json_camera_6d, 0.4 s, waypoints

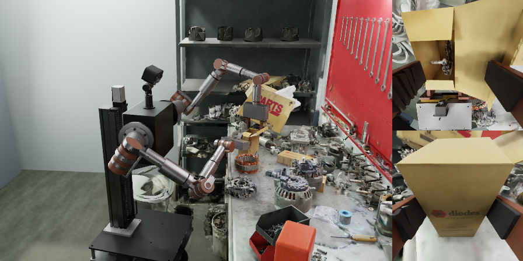R 281 70 2028, 60 -2 80, 79 21 -58, 68. L 344 -16 2023, 0 94 35, 78 21 -59, 72. Base. Camera 848, 0 -94 -34
{"right": {"position": [0.281, 0.070, 2.028], "rotation": [0.156, -0.978, -0.140, 0.788, 0.209, -0.579], "gripper": 0.068}, "left": {"position": [0.344, -0.016, 2.023], "rotation": [0.623, -0.274, 0.733, 0.783, 0.212, -0.586], "gripper": 0.072}, "base": [0.000, 0.000, 0.000]}

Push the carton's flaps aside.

{"right": {"position": [0.281, 0.070, 2.028], "rotation": [0.157, -0.977, -0.141, 0.788, 0.210, -0.579], "gripper": 0.062}, "left": {"position": [0.340, -0.013, 2.034], "rotation": [0.597, -0.158, 0.786, 0.799, 0.208, -0.565], "gripper": 0.022}, "base": [0.000, 0.000, -0.001]}
